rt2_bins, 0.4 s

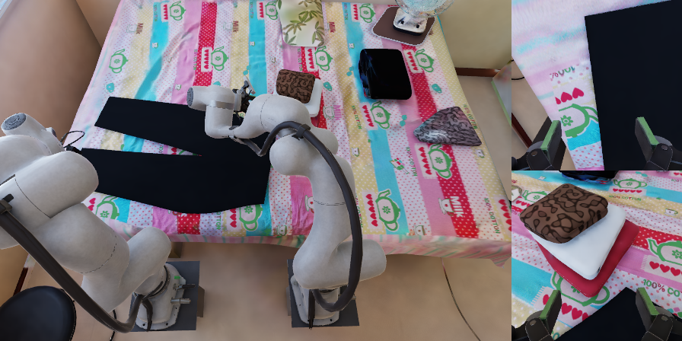R 696 -93 178, 34 -75 -57, -92 -40 -2, 90. L 390 632 151, 0 1 -100, 94 -33 0, 90. Camera -145 -40 1197, 46 -3 -89, -3 -100 2

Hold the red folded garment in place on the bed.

0 128 128 128 128 128 127 2 128 127 128 128 128 128 4
